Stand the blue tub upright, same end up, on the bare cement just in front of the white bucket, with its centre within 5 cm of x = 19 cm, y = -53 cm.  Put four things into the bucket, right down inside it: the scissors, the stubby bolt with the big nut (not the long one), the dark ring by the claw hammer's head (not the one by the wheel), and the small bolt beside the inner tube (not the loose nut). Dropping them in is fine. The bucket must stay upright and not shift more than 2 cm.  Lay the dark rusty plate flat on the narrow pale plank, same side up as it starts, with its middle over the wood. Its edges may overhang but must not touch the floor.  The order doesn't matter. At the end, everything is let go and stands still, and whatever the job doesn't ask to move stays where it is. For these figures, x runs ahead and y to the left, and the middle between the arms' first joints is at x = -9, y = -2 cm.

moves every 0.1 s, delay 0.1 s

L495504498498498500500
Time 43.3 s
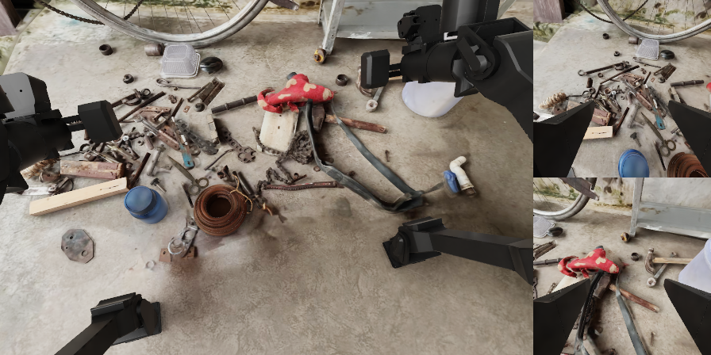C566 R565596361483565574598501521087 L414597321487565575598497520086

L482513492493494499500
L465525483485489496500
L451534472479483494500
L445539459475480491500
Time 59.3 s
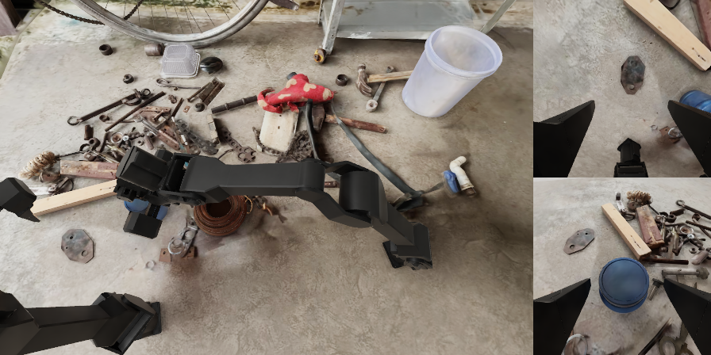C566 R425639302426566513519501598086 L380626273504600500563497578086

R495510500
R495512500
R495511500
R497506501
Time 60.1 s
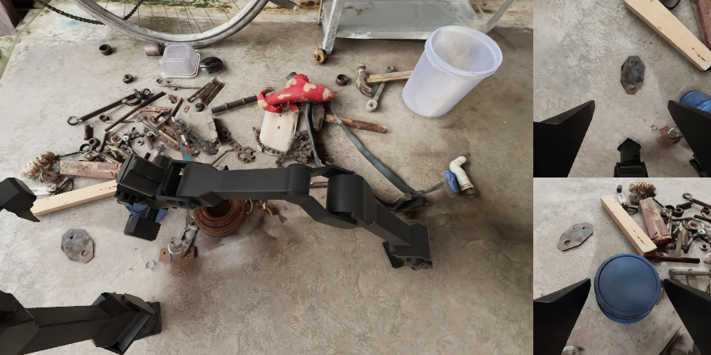C566 R423646302427567513518501598079 L380626273504600500563497578086

R500501500500500500460
R500500500500500500460
R500500500500500500460
R500499500500500500460
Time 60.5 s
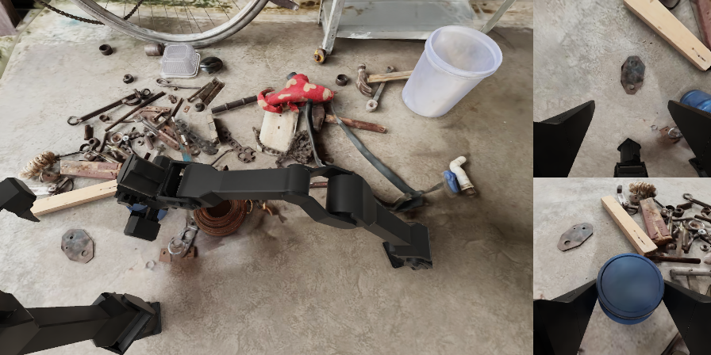C566 R423646302426566513518501598064 L380626273504600501563497578086

R501496500
R502494500
R506488499
R509481499
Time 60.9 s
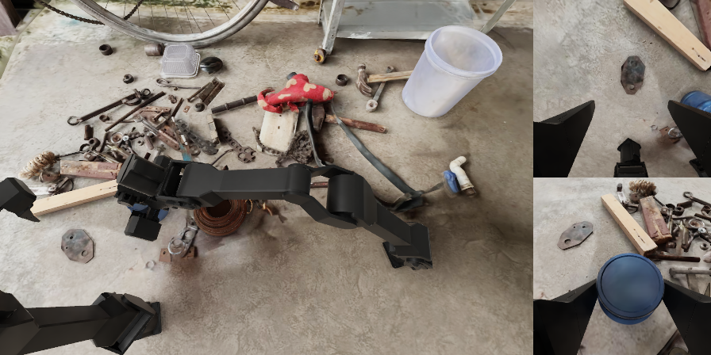C566 R423645302427567513518501598064 L380626273504600501563497578086

R508481499
R505485499
R503492499
R501497500
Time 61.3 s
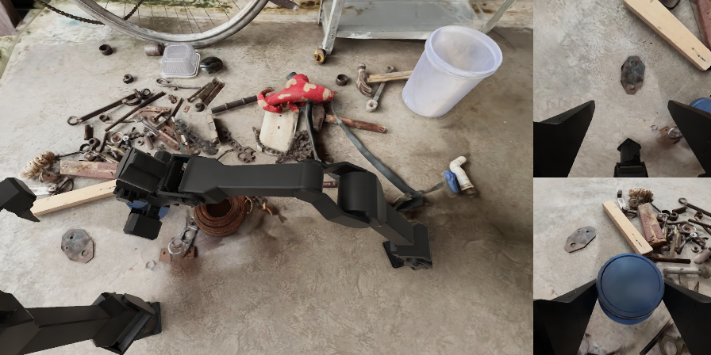C566 R426639301427567513518501598064 L380626273504600501563497578086

hold
R500497500
hold
R500498501
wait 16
R509488503
R517477505500502500490
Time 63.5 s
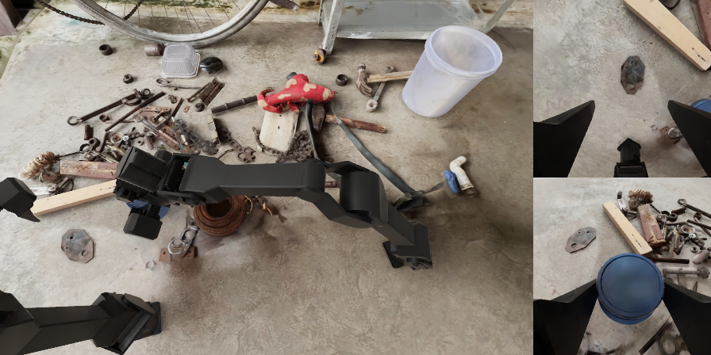C566 R427638301427567513518501598064 L380626273504600500563497578086

R533469510500504500490
R544468513500506500490
R550469515500506500490
R550468516500506500490
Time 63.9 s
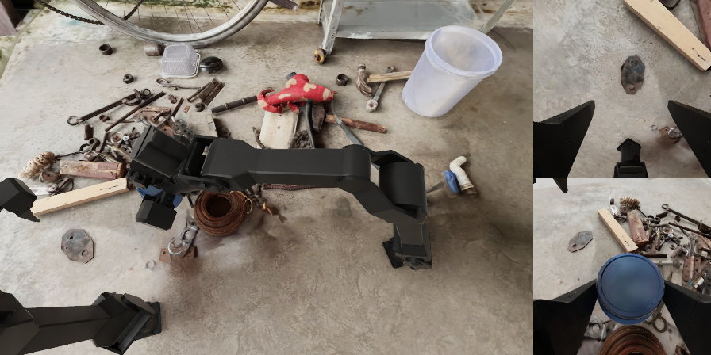C566 R440625305427567517523501597064 L380626273504600500563497578086

R550467515500506500490
R550468514500506500490
R550468514500506500490
R550468516500506500490
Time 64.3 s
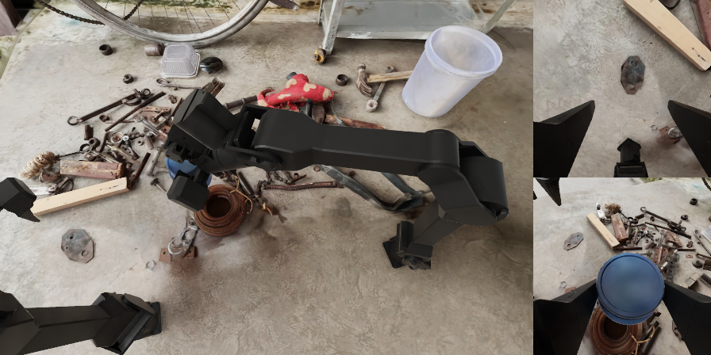C566 R460611311428566523531501595064 L380626273504600500563497578086

R544472513500505500490
R539475512500505500490
R521487505
R507497502
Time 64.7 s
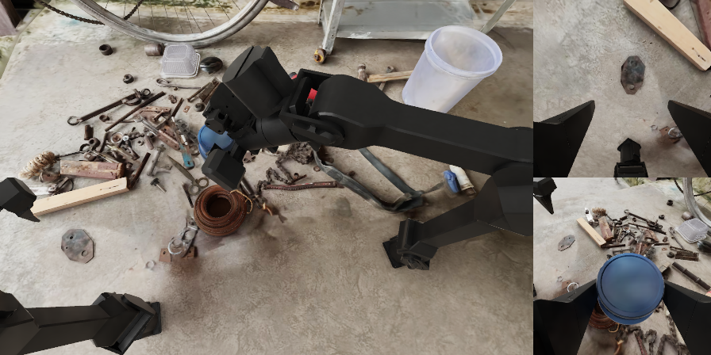C566 R477600316430566528538501592064 L380626273504600500563497578086

R499502500
hold
hold
R502502504
R507504513500503499490
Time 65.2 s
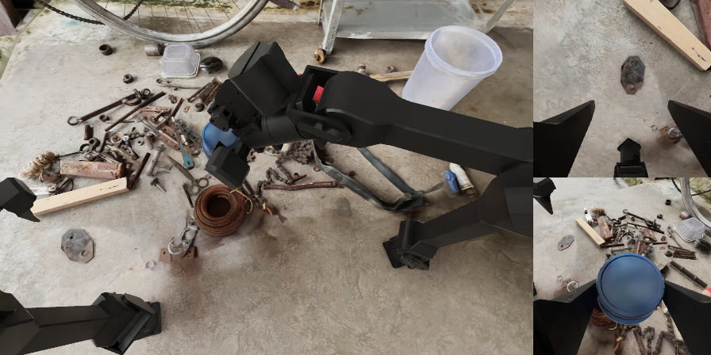C566 R478599317430566528538501592064 L380626273504600500563497578086

R514507526500508500490
R522509539500512500490
R531514549500515500490
R541516556500517500490
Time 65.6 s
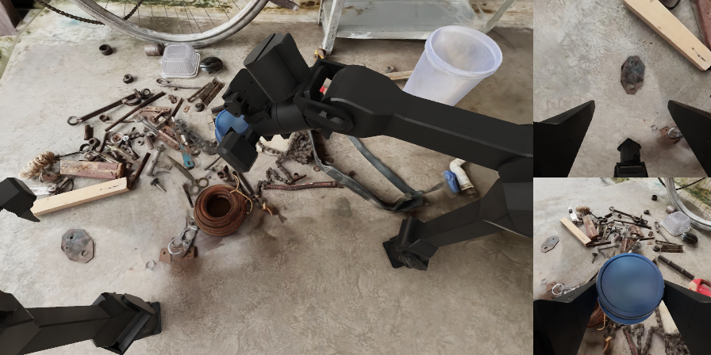C566 R485603328434566536548501588064 L380626273504600500563497578086

R552519560500520500490
R562521561500523500490
R572524559500525500490
R582524555500526500490
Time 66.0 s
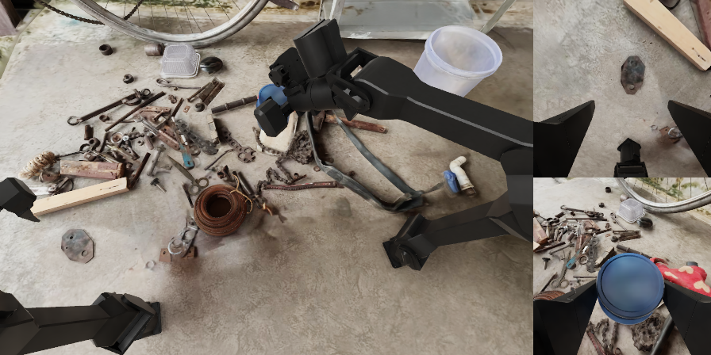C566 R508611352447566553571501570064 L380626273504600500563497578086

R589526547500526500490
R595526538500527500490
R599528528500528500490
R599527517500528500490
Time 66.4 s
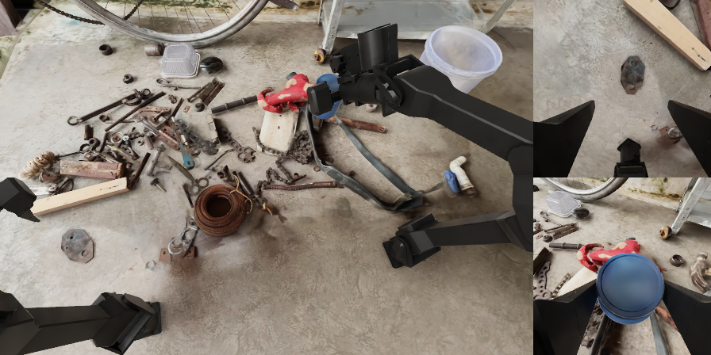C566 R545621369471566569592501538064 L380626273504600500563497578086

R597527505500528500490
R593526495500527500490
R587525487500525500490
R578523481500523500490
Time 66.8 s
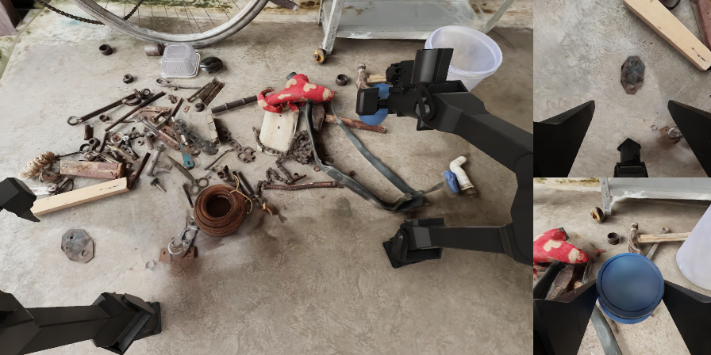C566 R584631369499566575600501501064 L380626273504600500563497578086

R568521476500521500490
R557519474500519500490
R547517475500516500490
R536513478500513500490
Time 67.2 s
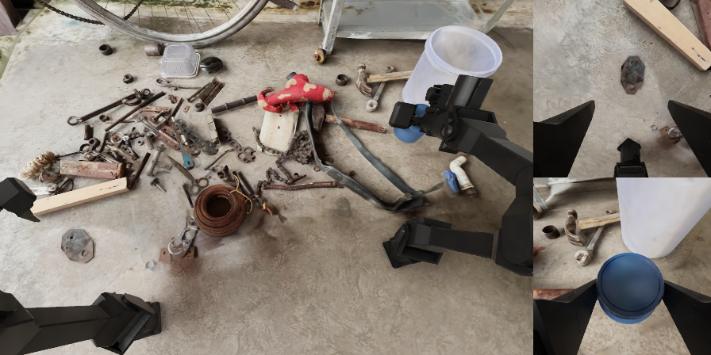C566 R611640358520566572596501472064 L380626273504600500563497578086

R526509483500510500490
R514506489500506500490
R505502496
hold
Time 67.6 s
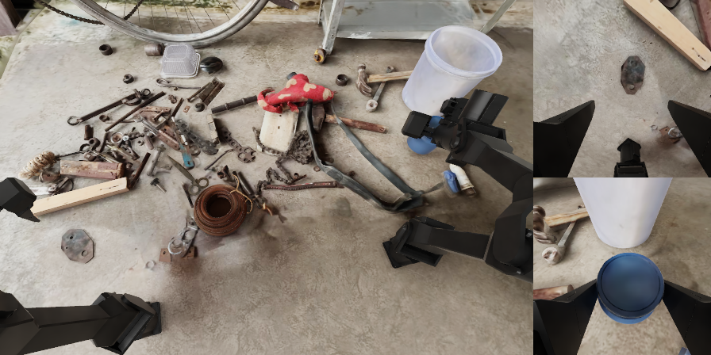C566 R619643352528566569592501462064 L380626273504600500563497578086

hold
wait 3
R500502500
R500503500
R500505500
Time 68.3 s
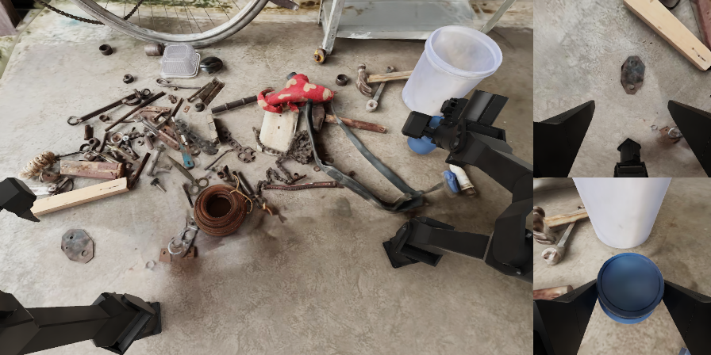C566 R619643352529566570592501461064 L380626273504600501563497578086

R500505500
R500506500
R501506499
R500505500
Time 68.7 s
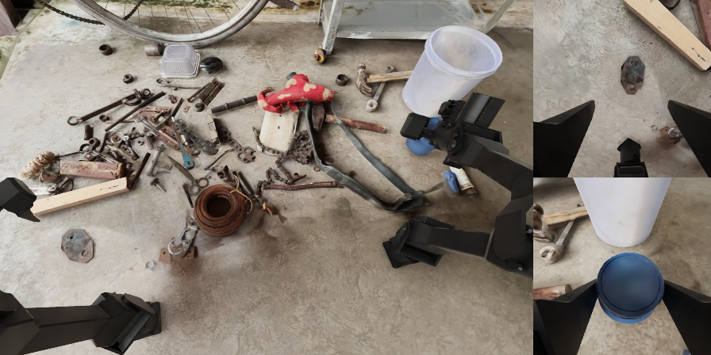C566 R619645352529566570592501461064 L380626273504600501563497578086

R499506500
R499505500
R500500500
R500500500500500500490
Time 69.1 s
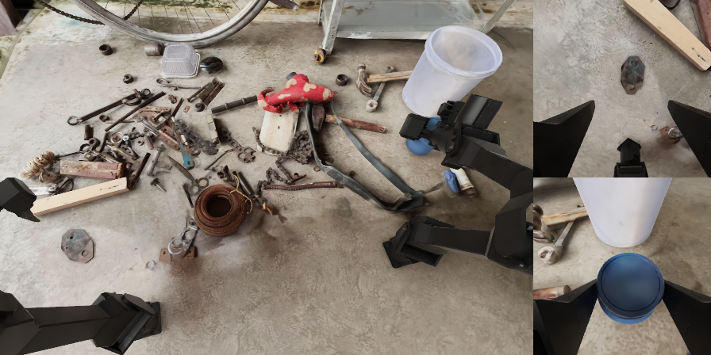C566 R620645353529565570592501461064 L380626273504600501563497578086

hold
hold
hold
hold
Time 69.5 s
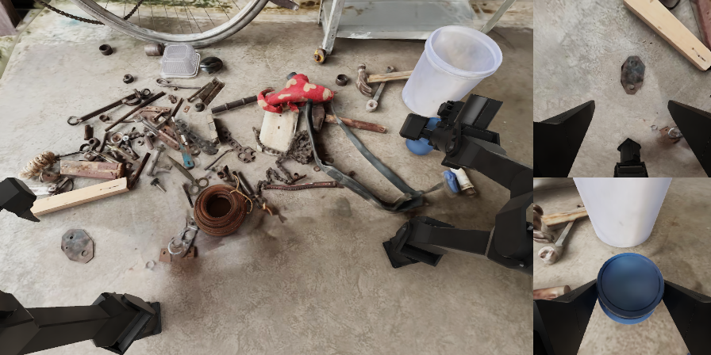C566 R620645353529565571592501461064 L380626273504600501563497578086

R500501500500500500523
R500501499500500500523
R500501499500500500522
hold
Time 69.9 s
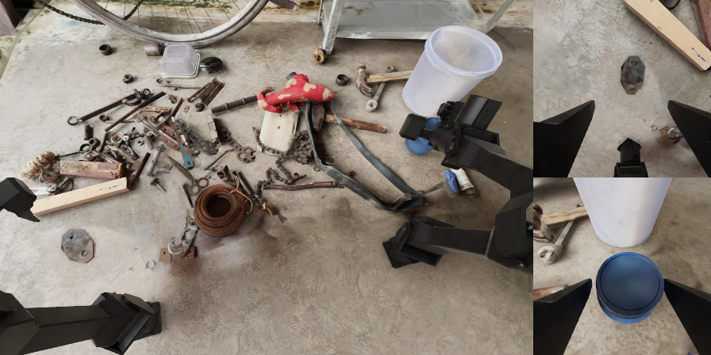C566 R619645353529565570592501461085 L380626273504600501563497578086

R499486498
R498473496
R493459500499499500473
R488451505498498501473
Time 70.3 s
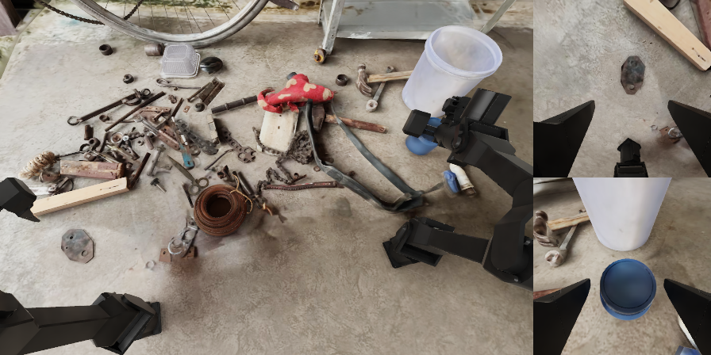C566 R619639352529565570592501462080 L380626273504600501563497578086

R479456519495496502487
R473464531493494502508
R469469536492493502500
R470469537493493502500
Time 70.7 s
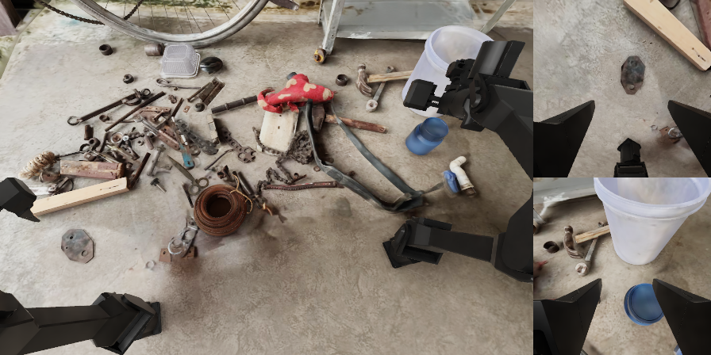C566 R610622361523571567595500468059 L380626273504600501563497578086

R470470537493493503500
R470470537493493503500
R470469536492493502500
R469470536492493502500
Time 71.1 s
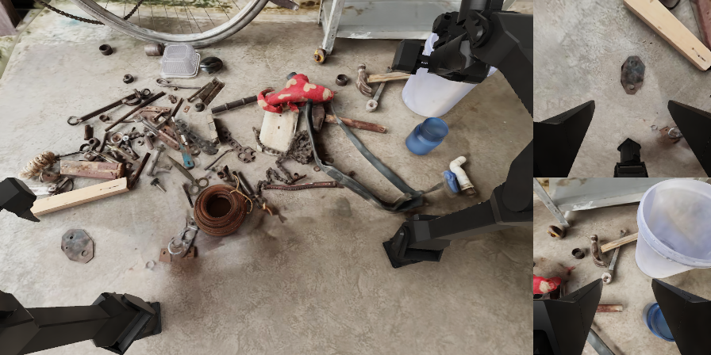C566 R598611376514578561597500477058 L380626273504600501563497578086

R473473532493494502500
R476477528495495502500
R487487516497497501500
R496495505
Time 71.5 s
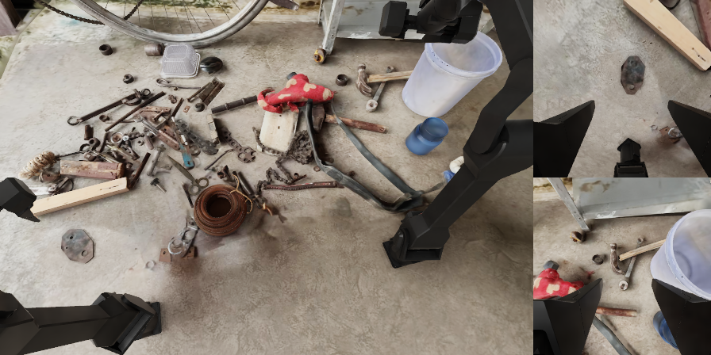C566 R588601388508584554599501485058 L380626273504600501563497578086

hold
hold
hold
R496509508
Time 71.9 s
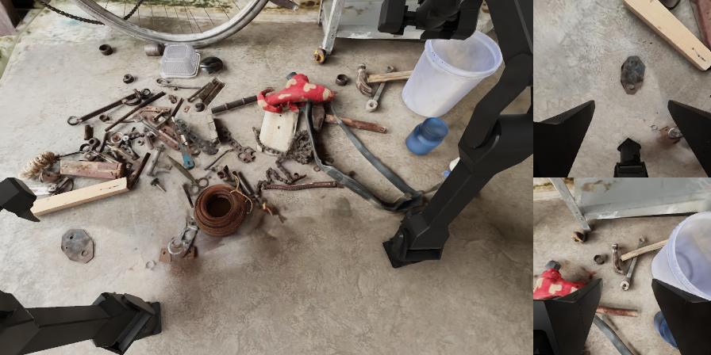C566 R588601389508584553599501485058 L380626273504600501563497578086

R487535525497499501500
R475567543493498501500
R466594549490497501500
R462602543490497500500
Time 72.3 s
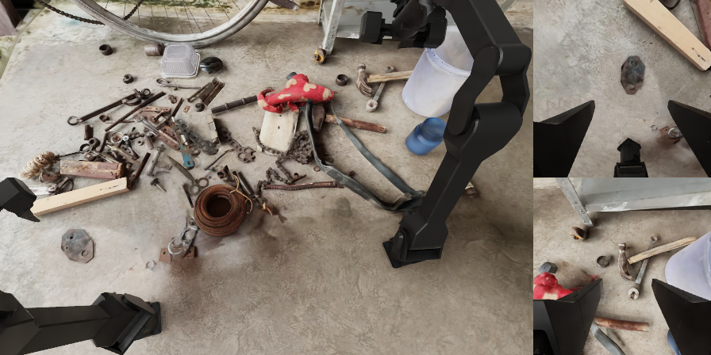C566 R581620400505588548599501487058 L380626273504600501563497578086

R466593530492497500500
R478563516495498500500
R491526506
R499504501
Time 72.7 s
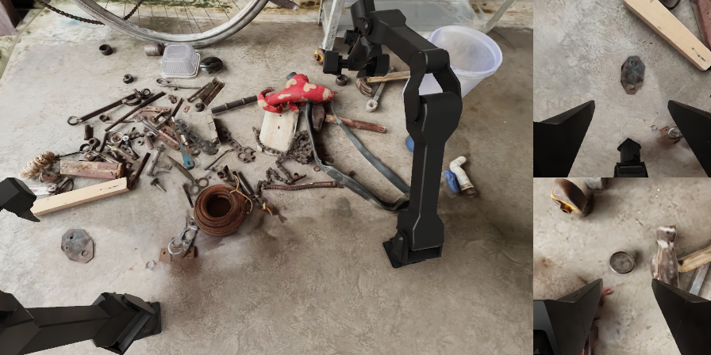C566 R569652410504592539600500491058 L380626273504600501563497578086

hold
hold
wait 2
R500504504
R499509508501501500500
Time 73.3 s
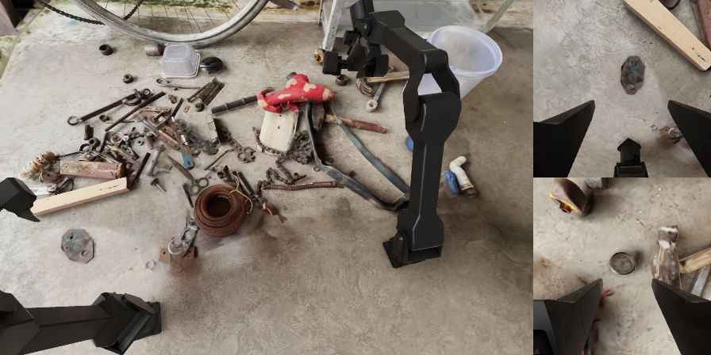C566 R569652411504592539600500491058 L380626273504600501563497578086

R499511510502501500500
R499512509
R500512509502500499500
R500509507
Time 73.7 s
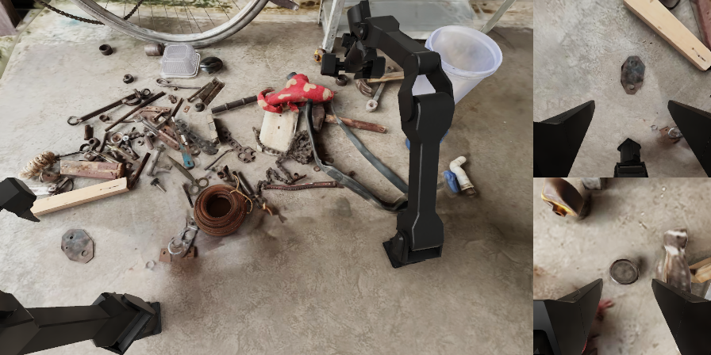C566 R569657414504591540599500490058 L380626273504600501563497578086

R500510505
R500510505
R500511505
R501511504
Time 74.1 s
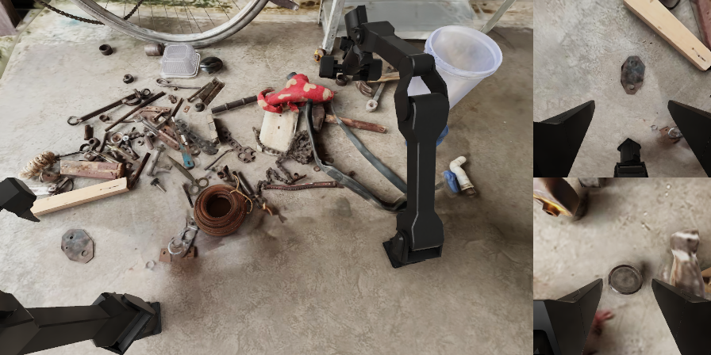C566 R569660416505591541599500490058 L380626273504600501563497578086

R500507503
R500504502
R500503502
R500503501500500500460
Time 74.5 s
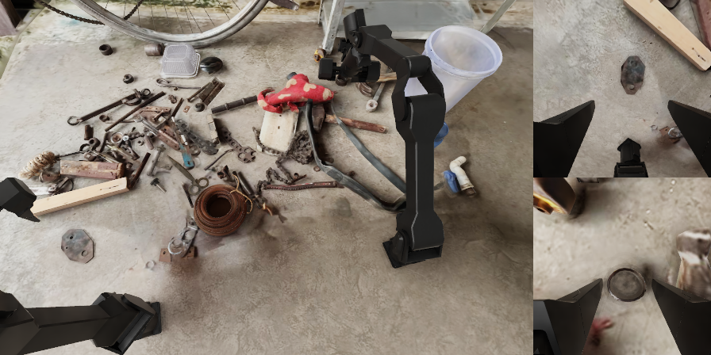C566 R569663417505591541599500490058 L380626273504600501563497578086

R500502500500500500460
R501502500500500500460
R501501500500500500464
R500501500500500500464
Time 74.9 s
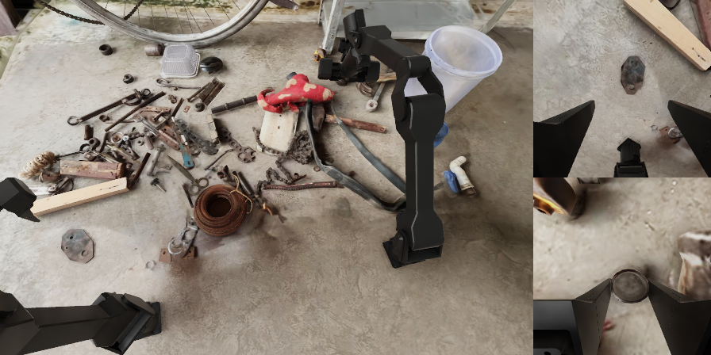C566 R569663417504591542599500490037 L380626273504600501563497578086

R500501500500500500464
R500498499
R500494498
R499487495
R500482492
R500483493
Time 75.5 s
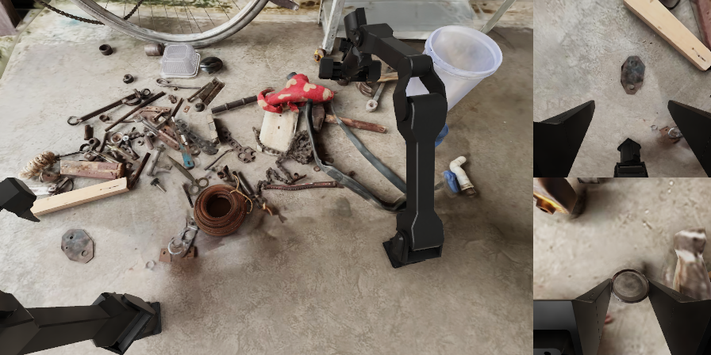C566 R569661416505591541599500490037 L380626273504600501563497578086

R499487496
R500492498
R499496500
R500498501
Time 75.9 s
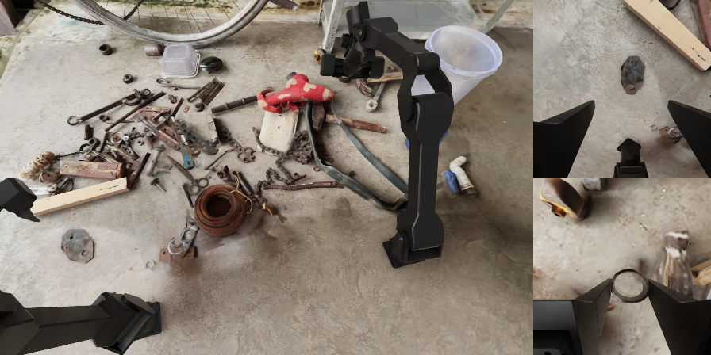C566 R569656414505591541599500490037 L380626273504600501563497578086

hold
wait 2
R501484500502501500490
R503469500504502499490
R506452499507503498490
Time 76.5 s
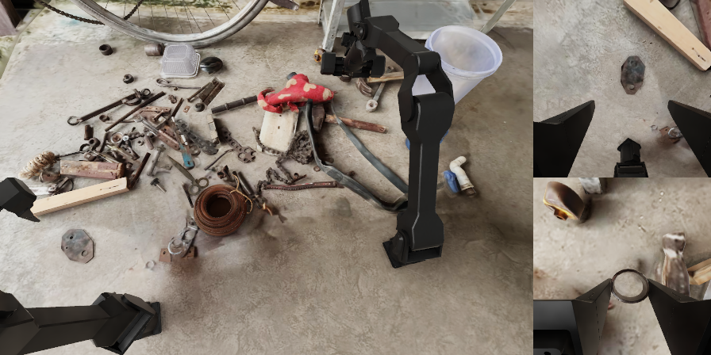C566 R569653414505590542599499489037 L380626273504600501563497578086

R508442499509504498490
R519443495510505498490
R530447492510505498490
R541458488509505498490
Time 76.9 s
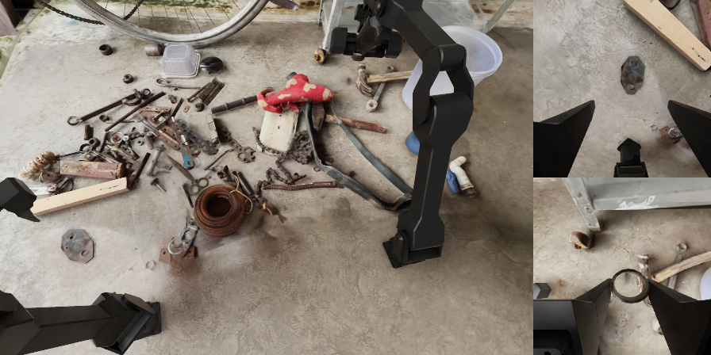C566 R574631413510584553599499483037 L380626273504600501563497578086

R547463487509505498490
R548468486509504498490
R548467486509504498490
R549467485508504498490
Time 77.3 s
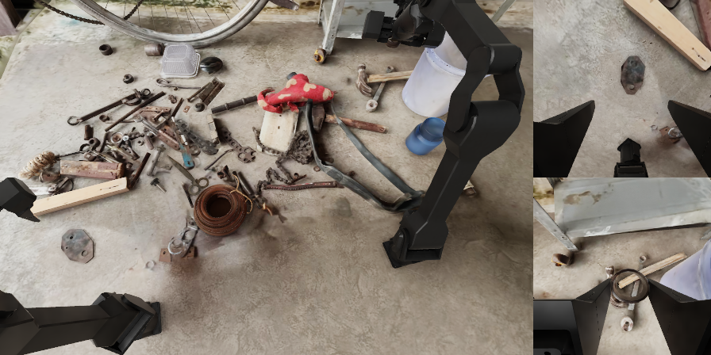C566 R593616408517577562597498476037 L380626273504600501563497578086

R548465485509504498490
R548466485509504498490
R548468485508504498490
R548467485508504498490
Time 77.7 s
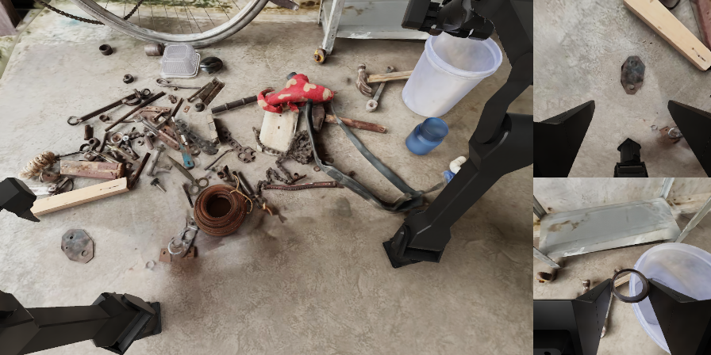C566 R613603403522568569595499470037 L380626273504600501563497578086

R548465486509504498490
R544468487509504498490
R538473488507504498490
R520485494504502499490
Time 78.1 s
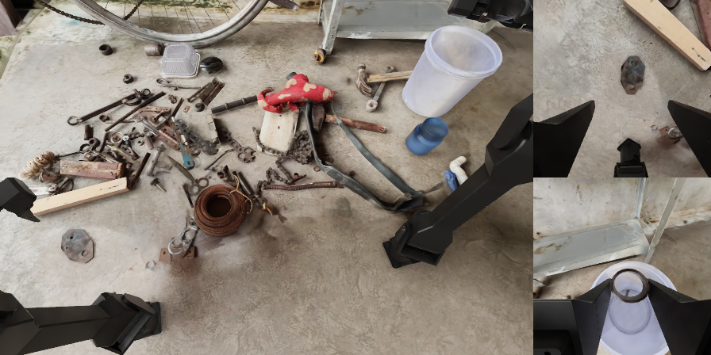C566 R632590397529560575593501464037 L380626273504600501563497578086

R506494498
hold
hold
hold
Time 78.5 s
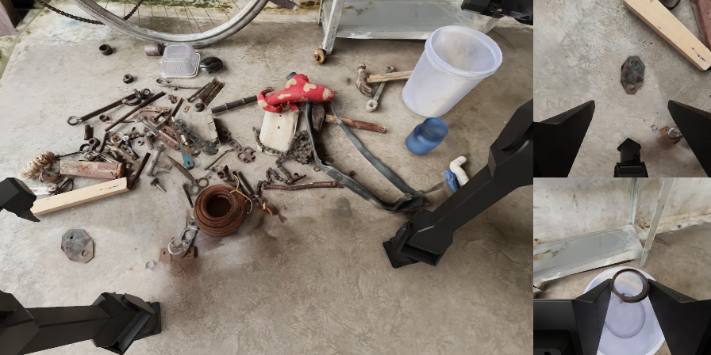C566 R635588396529558576593501463037 L380626273504600501563497578086

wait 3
R500496500500500500524
R500492500500500500524
R500494500500500500523
R500498500
hold
